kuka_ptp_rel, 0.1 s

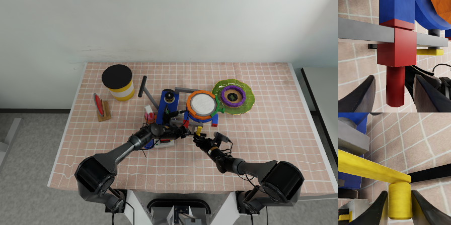R joints 45 91 -22 24 -32 40, 283 -90 58, 70 40 -59, -11 -76 -64, 24. L joints -35 93 -56 -57 27 10, 282 -17 121, 24 -65 -72, -11 -76 64, 41. Camera -42 36 947, 47 2 -88, 1 -100 -2

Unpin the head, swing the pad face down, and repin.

R: GRIP(0.2)
L: GRIP(39.6)
